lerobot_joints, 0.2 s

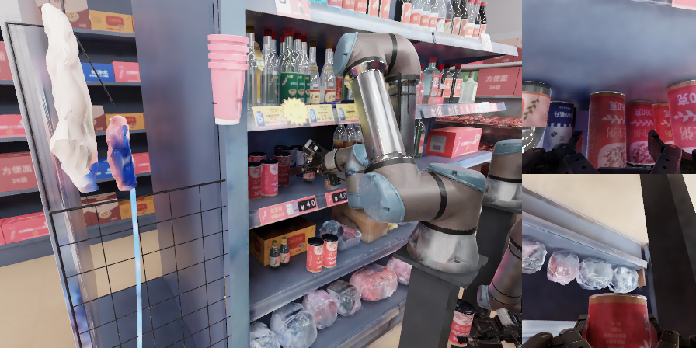R joints 199 11 104 -230 -154 63, -31 103 -28, 79 47 -39, -51 86 0, 65. L joints 57 -52 151 -255 -59 -12, 522 287 420, 94 1 -34, -1 100 0, 75. Camera -201 1040 702, 75 -60 -27, -63 -78 -1
{"right_j1.pos": 199.3, "right_j2.pos": 11.1, "right_j3.pos": 104.0, "right_j4.pos": -230.0, "right_j5.pos": -154.0, "right_j6.pos": 63.4, "right_grip.pos": 74, "left_j1.pos": 57.1, "left_j2.pos": -52.3, "left_j3.pos": 151.5, "left_j4.pos": -254.9, "left_j5.pos": -58.6, "left_j6.pos": -12.5, "left_grip.pos": 85}

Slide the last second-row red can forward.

{"right_j1.pos": 199.3, "right_j2.pos": 11.1, "right_j3.pos": 104.0, "right_j4.pos": -230.0, "right_j5.pos": -154.0, "right_j6.pos": 63.4, "right_grip.pos": 27, "left_j1.pos": 58.2, "left_j2.pos": -52.1, "left_j3.pos": 150.1, "left_j4.pos": -254.1, "left_j5.pos": -60.1, "left_j6.pos": -11.6, "left_grip.pos": 85}
